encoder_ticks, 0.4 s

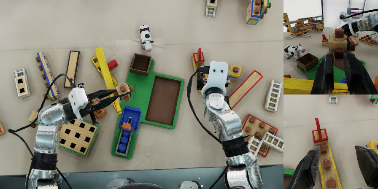R joints -39 -36 15 9 56 39 -30, 428 -209 62, 87 -11 -48, -12 -99 1, 54. L joints -30 39 -4 9 -37 11 -61, 328 75 146, 36 -93 1, -93 -35 2, 13. Camera 78 5 928, 31 -1 -95, -2 -100 0
1608,1643,2213,2149,2689,2489,1705,54,1707,2490,1998,2148,1625,2173,1349,13

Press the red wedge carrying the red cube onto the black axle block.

1712,1695,2118,1973,2751,2507,1410,56,1707,2490,1998,2148,1625,2173,1349,0
